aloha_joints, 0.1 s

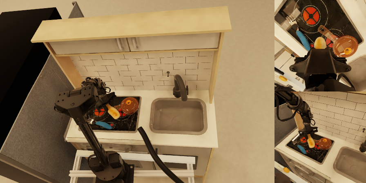R joints 15 11 32 -1 47 -33, 264 71 96, -2 -1 -100, 75 -67 -1, 21. Camera -202 -249 856, 57 21 -79, 12 -98 -18
[0.266, 0.185, 0.550, -0.011, 0.826, -0.571, 0.38]

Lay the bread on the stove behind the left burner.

[0.389, 0.340, 0.260, -0.010, 0.938, -0.693, 0.00]
